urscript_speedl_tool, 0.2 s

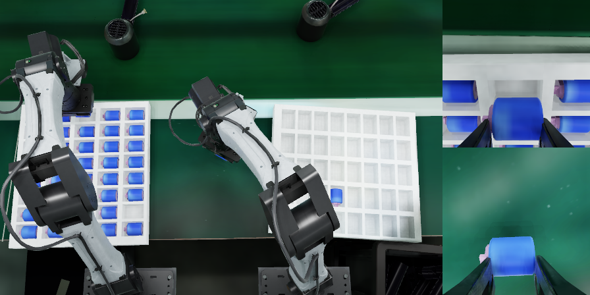R 8 1003 262, 1 100 -2, 87 -1 -50, 33. L -336 976 352, -2 100 5, 100 2 3, 36. Camera 1060, 0 97 26, 100 0 0

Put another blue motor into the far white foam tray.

speedl(in_tool([-0.001, -0.002, 0.009, 0.00, 0.00, 0.00]), a=5) # right
rq_move(197) # right
speedl(in_tool([0.000, 0.000, 0.000, 0.00, 0.00, 0.00]), a=5) # left
rq_move(192) # left
